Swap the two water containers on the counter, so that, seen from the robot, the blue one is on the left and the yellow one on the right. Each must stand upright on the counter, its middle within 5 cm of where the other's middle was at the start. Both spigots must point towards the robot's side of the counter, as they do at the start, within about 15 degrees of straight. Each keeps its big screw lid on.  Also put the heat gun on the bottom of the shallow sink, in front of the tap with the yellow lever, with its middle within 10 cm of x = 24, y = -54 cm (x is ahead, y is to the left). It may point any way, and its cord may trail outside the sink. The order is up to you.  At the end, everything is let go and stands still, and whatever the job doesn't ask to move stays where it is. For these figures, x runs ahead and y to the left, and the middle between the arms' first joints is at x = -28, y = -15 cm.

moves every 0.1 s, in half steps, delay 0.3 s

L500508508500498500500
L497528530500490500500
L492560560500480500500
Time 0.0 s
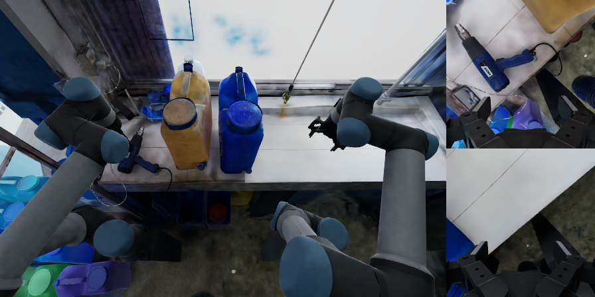C561 R600681354499600499575500434085 L407681354500600500574500433085

L482594586498470499500
L468624597497462501500
L453648598497458501500
L439662588497456501500
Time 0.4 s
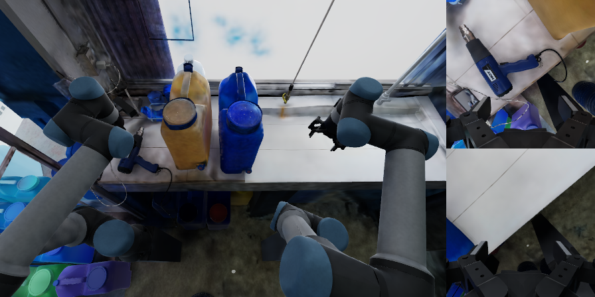C561 R600681354499600499575500434085 L405692366501600501582500443085

L428666572498456499500
L424658550498458499500
L430642529498464499500
L443614514497472501500
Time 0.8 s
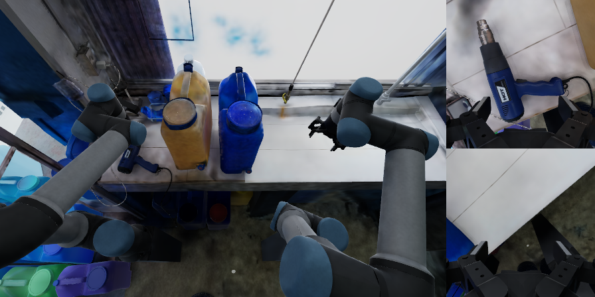C561 R600681354499600499575500434085 L394720382500600501595500468085

L463574503497482501500
L482534497498492499500
L494512494
L498506493
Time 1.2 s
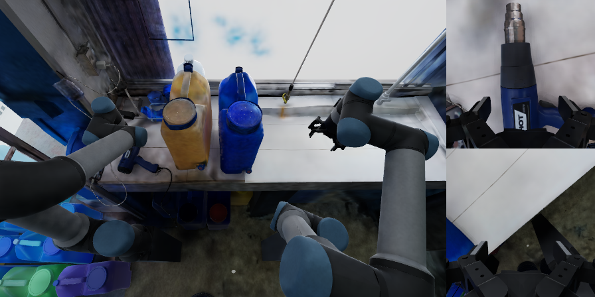C561 R600681354499600499575500434085 L386737386500600501599500483085

L498506493
L498506493
L498504493
L499502497
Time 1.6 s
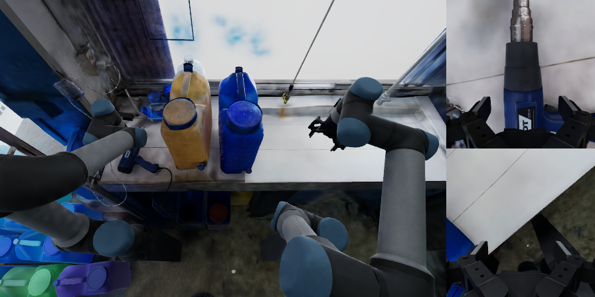C561 R600681354499600499575500434085 L385738386500600501599500484085

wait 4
L501512498
L501524498
L500534500
L500528500
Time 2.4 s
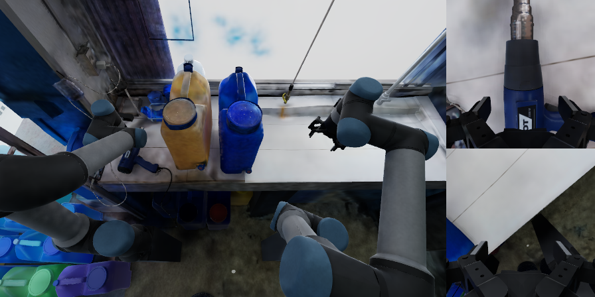C561 R600681354499600499575500434085 L385740385500600500599500484085

L500528500
L500528500
L500534500
L500528500499498502500
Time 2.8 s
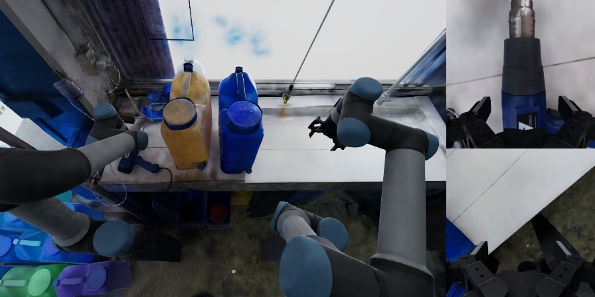C561 R600681354499600499575500434085 L385745385500600500599500484085

L498528499
L500530500
L500534500
L500528500
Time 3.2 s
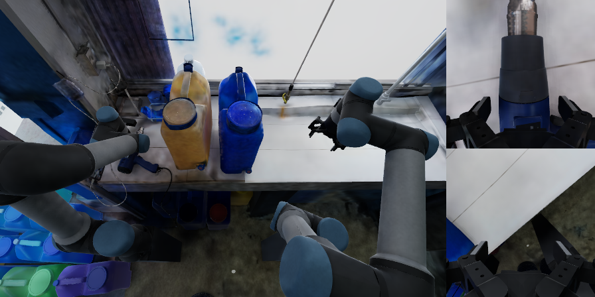C561 R600681354499600499575500434085 L385750385500600500599500485085

L500520500
L500514500
L500508500500500500460
L499504502500500500460
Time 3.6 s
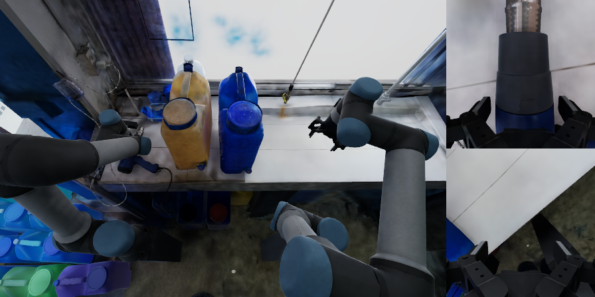C561 R600681354499600499575500434085 L384755385500600500599500485085

L500502500500500500460
L500502500500500500460
L499500502500500500460
L501498504500500500460
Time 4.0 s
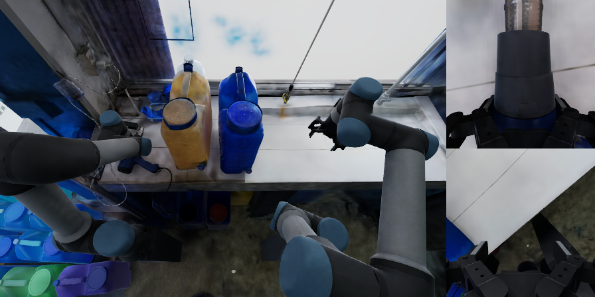C561 R600681354499600499575500434085 L384756385500600499599500485060

L501498503500500500460
hold
R497488497500492500500 L500478500
R493478496503484499500 L501456498
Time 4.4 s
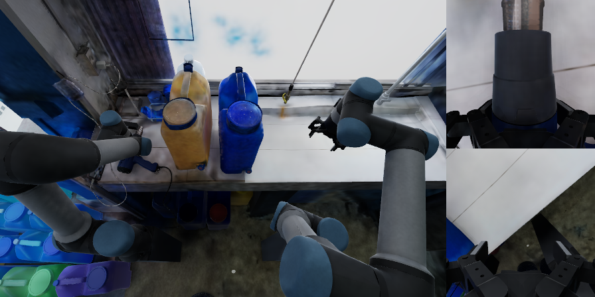C561 R600681354499600499575500434085 L384756385500600499599500485060

R488458490505470497500 L502420494
R486446490507464498500 L503398490
R483436486507458498500 L503382482
R483438486505458497500 L505384476
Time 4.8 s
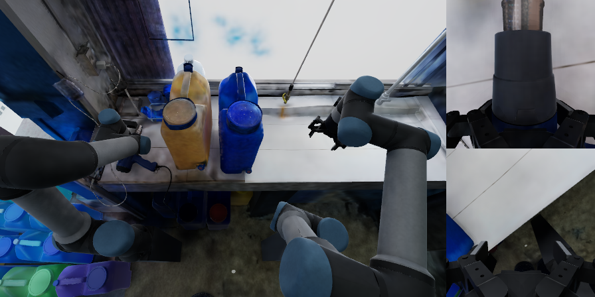C561 R599677354499600500580501440085 L384750384500600499599500485060

R483438486505456497500 L506386466
R483438486507458498500 L507388463
R483436486507458498500 L509388459
R481436486508458496500 L510388461
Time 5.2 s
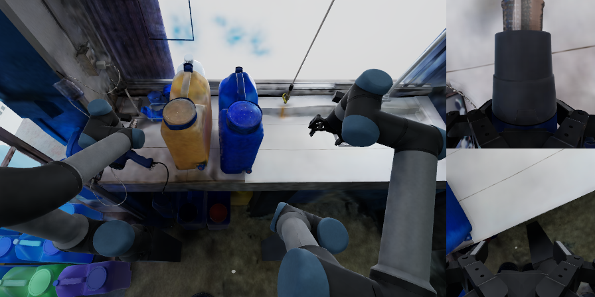C561 R596666351500600504593501464085 L385729379500600499599500485060

R483436488508456496500 L512390460502502501490
R481438486507456498500 L516390461
R481438486505458497500 L521390460502504501490
R481438486505458497500 L525390460503506499490
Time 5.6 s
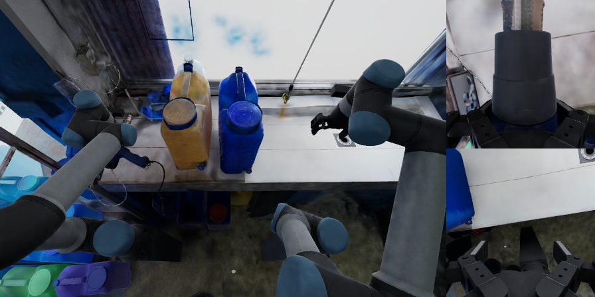C561 R593653349500600509600500494085 L387707370500600499599500484060

R483436488507458498500 L528392458501508498490
R483436486507458498500 L531392459500508500490
R483438486507458498500 L535394461500508500490
R481438486507458498500 L537394461502508501490
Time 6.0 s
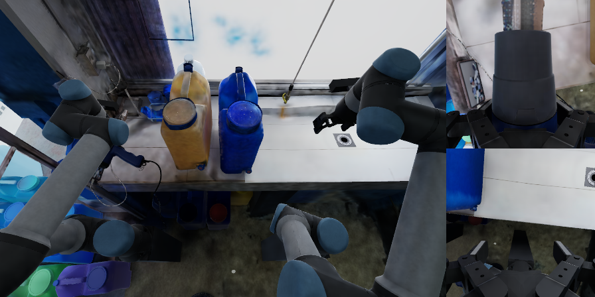C561 R590644346499599512598499518085 L390691364500600499598500481060

R481438486507456498500 L540396460503508499490
R483436486507458498500 L542396461502510501490
R483438486505458497500 L542396461500510500490
R483438486505458497500 L542396461500510500490
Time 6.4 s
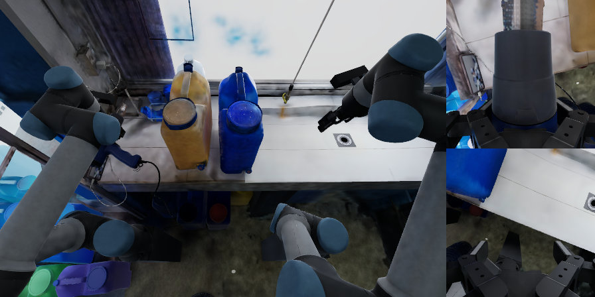C561 R587632344497599516590496543085 L397672357500600499597500477060

R483440486505458497500 L542396459501510498490
R483440488507458498500 L544398459503510499490
R483440488507458498500 L544398459503510499490
R483438488507458498500 L542398459502510501490
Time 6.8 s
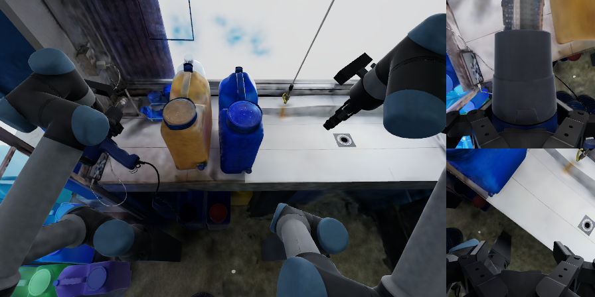C561 R584621341494598518575493566085 L404653349499600499596500470060

R486450490505466497500 L534416464500510500490
R490462493504474499500 L527434473500508500490
R495482496503486499500 L514466488
R498490499500494500500 L506484494
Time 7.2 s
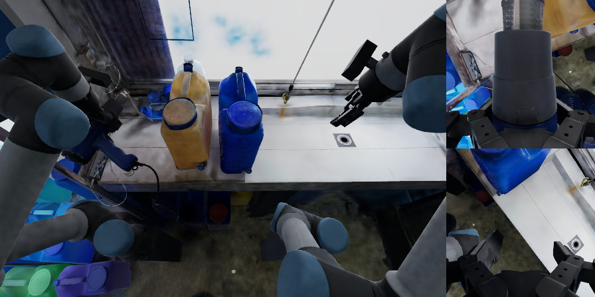C561 R580610339491597520554488583085 L412635342499600499593500464060

hold
hold
hold
hold
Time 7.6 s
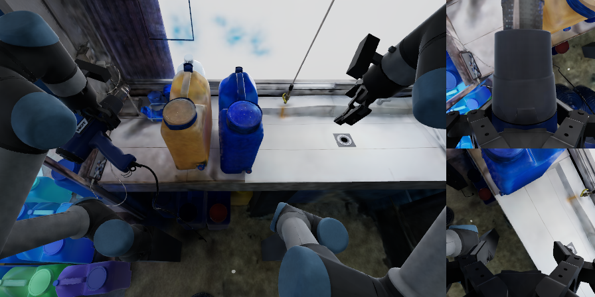C561 R580608338490597520550488586085 L414632341500600499593500463060

L515494511501498498490
L562482542502498494490
L631468583504494487490
L708458613504494480490
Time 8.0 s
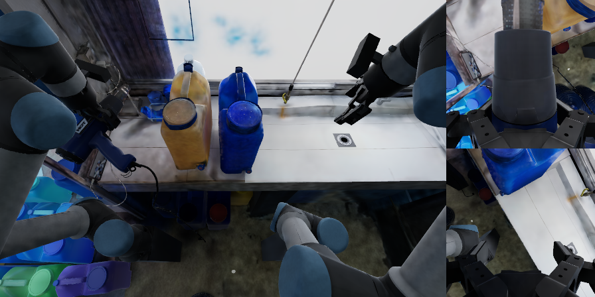C561 R580608338490597520550488586085 L414631341500600500593500463060

L775460625502492473490
L695476581499496483490
L725484570498494480490
L783492558494494477490
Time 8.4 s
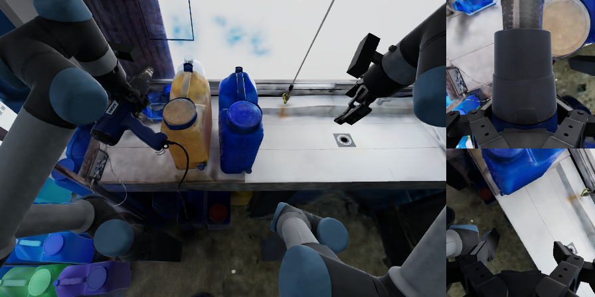C561 R580608338490597520550488586085 L447625359510599502594491466060

L751496548496494480490
L753512520492496479490
L781522497488496477490
L747522495489498480490
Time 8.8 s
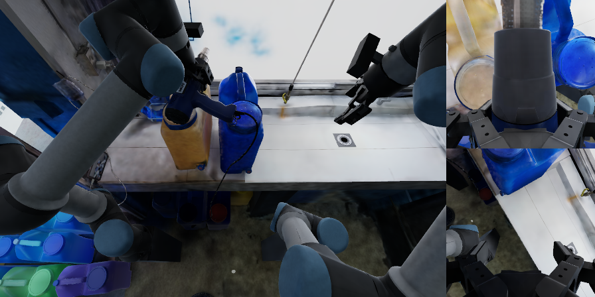C561 R580608338490597520550488586085 L496623371524597500593477471059

L718530473490498484490
L710534458490498486490
L742542443486498483490
L648530456490500491490
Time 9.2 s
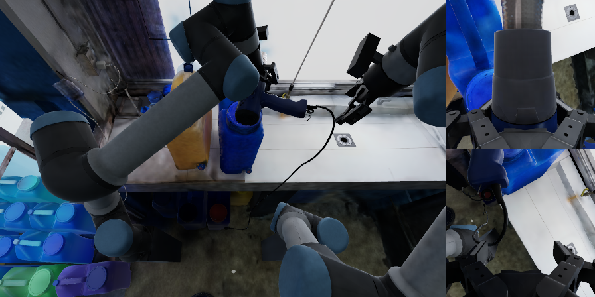C561 R580608338490597520550488586085 L540628369535593494590465474059

L563514478495500494490
L516502495
hold
L500496500
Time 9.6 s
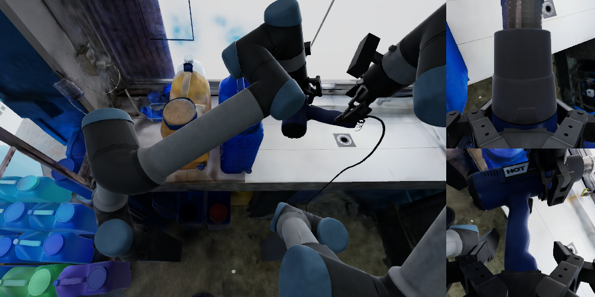C561 R580608338490597520550488586085 L565633362540591489588458477060

hold
L500496500
L500496500
hold
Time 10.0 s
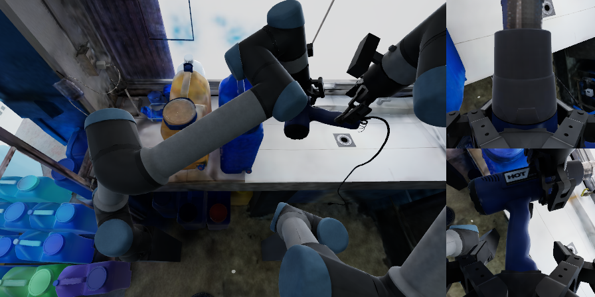C561 R580608338490597520550488586085 L565633362540591489588458477060

hold
hold
hold
R499512502
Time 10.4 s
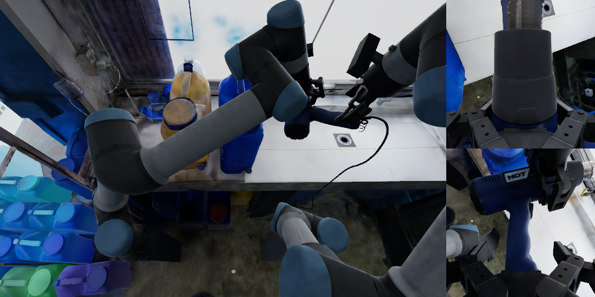C561 R580608338490597520550488586085 L565633362541591489588458477060

R496524505501500498500
R496532507
R496524505
R497524503503500499492
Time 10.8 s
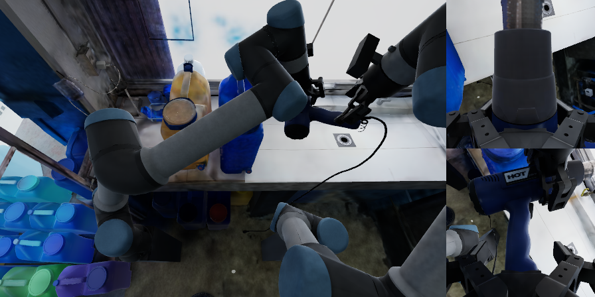C561 R580610339490597520550488586085 L565633362541591489588458477060

R495528503503498497492
R494534505501498496492
R496526505
R496526505501500498495
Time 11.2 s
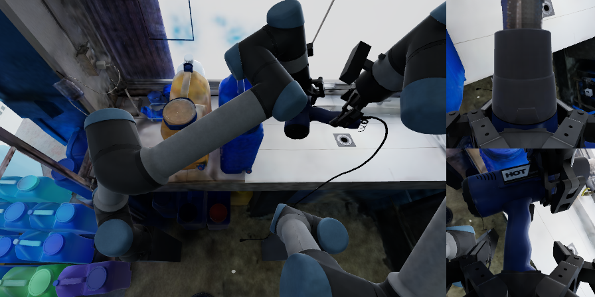C561 R579615340492597521550486586077 L565633362541591489588458477060

R496528505503500499495
R494534505
R497524503501500498500
R497518501
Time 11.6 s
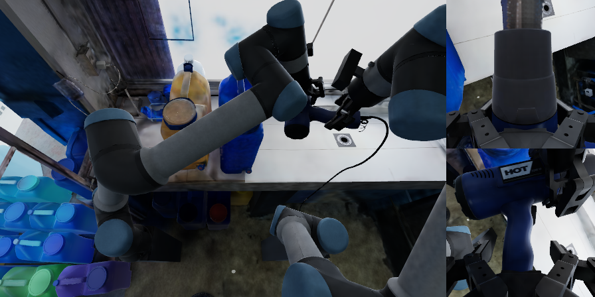C561 R578619341493597521549485586072 L565633362541591489588458477060

R497512501
R497510501500500500460
R499506502501500498460
R500504500501500498460
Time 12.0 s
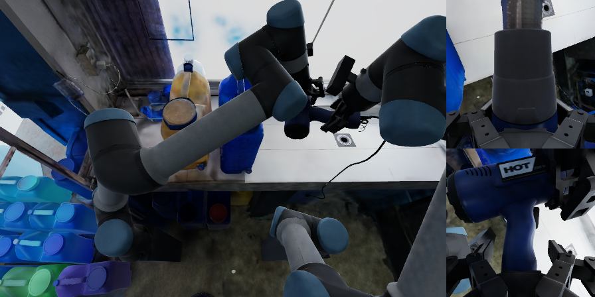C561 R578623342493597522549484586071 L565633362541591489588458477060

R500504500500500500460
R500502500500500500460
R500502500500500500464
R500502500500500500464
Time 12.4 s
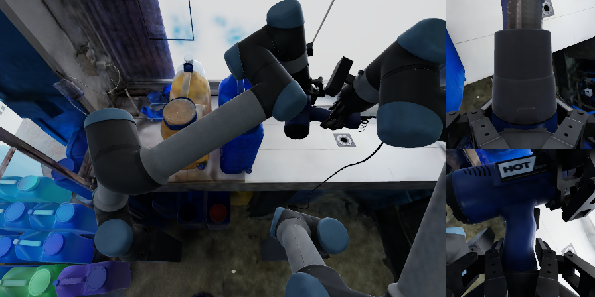C561 R578623342494597522549484585036 L565633362541591489588458477060

R500502500500500500464
L500500500500500500525
L500500500500500500525
L500500500500500500525
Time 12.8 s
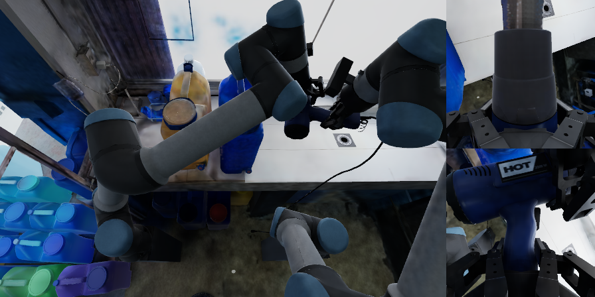C561 R578623342494597522549484585036 L565633362541591489588458477060

L500502500500500500518
L496492501500500500505
L491482501
L486474504
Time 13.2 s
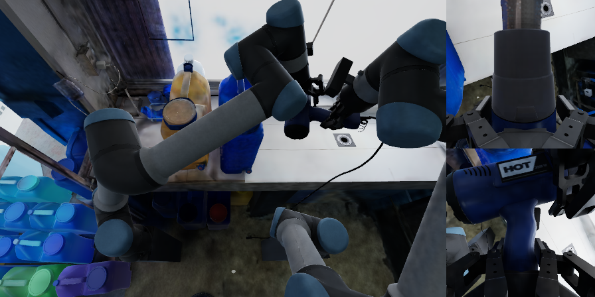C561 R578623342494597522549484585036 L565632362541590489587457477084

L491486503
L490488505
L491488503
L488482505
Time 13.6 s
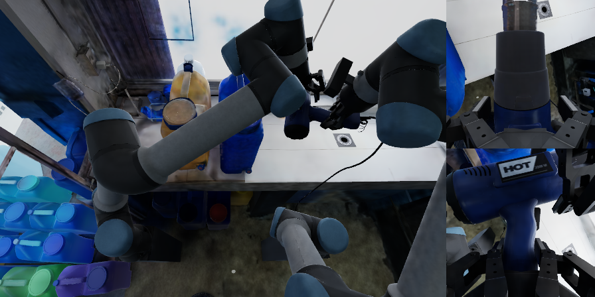C561 R578623342494597522549484585036 L563628362542590490587457477084

L490486505
L492490506
R504484499 L487478509
R511470499 L480464511
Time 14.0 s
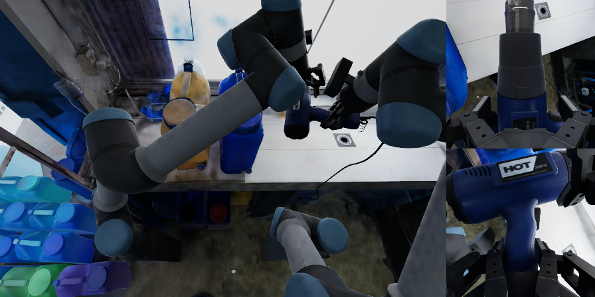C561 R578623342494597522549484585036 L561623362542590490587457477084

R513466500 L480462511
R510472501 L484472510
R504484501 L494494506
R502490501 L498506506
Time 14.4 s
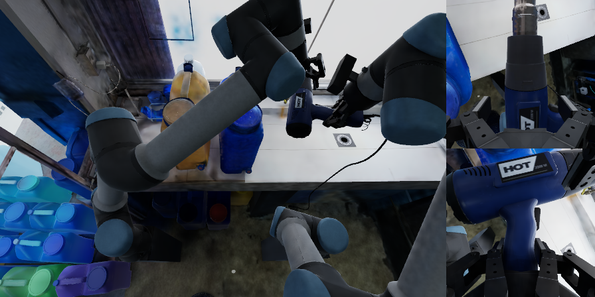C561 R579620341494597522549484585036 L557615363542590490587456477084

L503516503
L503512503
L503514503
L503514503
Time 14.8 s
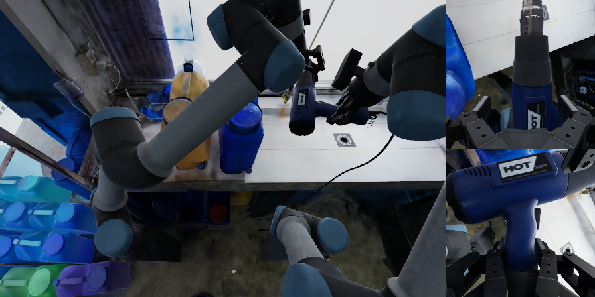C561 R580618341494597522549484585036 L556612364542590490587457477084

L501510503
L501506503
L501504503
hold
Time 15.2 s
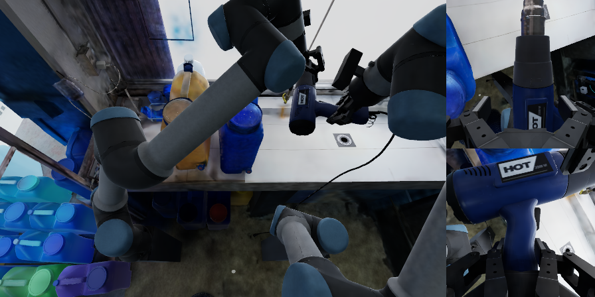C561 R580618341494597522549484585036 L557613364542590489587457477084

hold
hold
hold
hold
